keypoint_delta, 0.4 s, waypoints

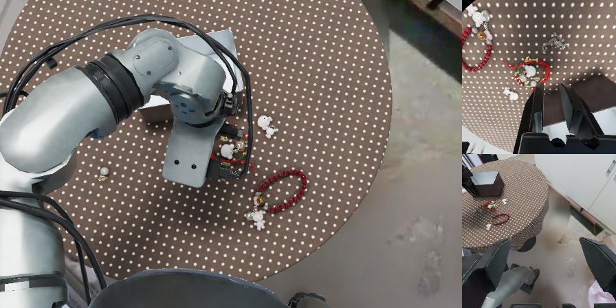R 288 526 7, -23 56 80, 97 10 21, 82. L -35 659 199, -1 100 -2, -96 -1 27, 18. Camera 718, 0 97 25, 100 0 0

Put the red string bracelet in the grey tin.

R500500500 L503547500506501502498501505
